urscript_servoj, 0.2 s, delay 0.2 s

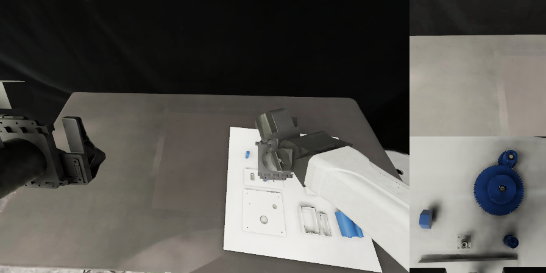R joints 16 109 79 -41 15 17, 379 -173 46, 37 -16 -91, -9 -99 14, 10. L joints -1 72 73 -40 1 0, 344 243 236, 78 -3 -62, -3 -100 1, 74. Camera 212 8 533, 52 1 -85, 1 -100 0
servoj([0.2764, 1.8960, 1.3733, -0.7180, 0.2554, 0.3006]) # right
rq_move(222) # right
servoj([-0.0194, 1.2500, 1.2700, -0.6920, 0.0132, 0.0052]) # left
rq_move(0) # left

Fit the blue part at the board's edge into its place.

servoj([0.2805, 1.9208, 1.3824, -0.7179, 0.2535, 0.3058]) # right
rq_move(255) # right
